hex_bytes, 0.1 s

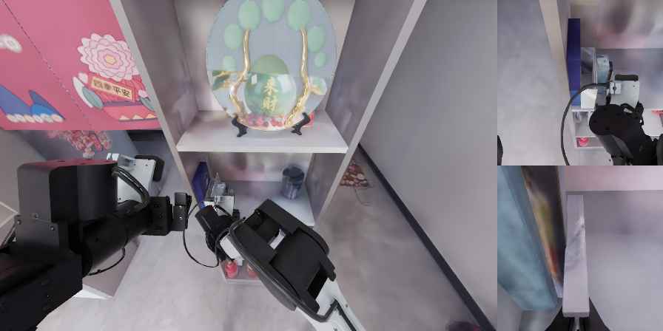R -90 586 397, 6 44 90, 100 -1 -6, 4. L -186 298 226, 5 58 81, 100 0 -6, 97. Camera 630, -2 67 74, 100 3 0

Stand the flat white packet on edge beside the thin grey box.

7E480280B800800800FFF80080080080080080000F
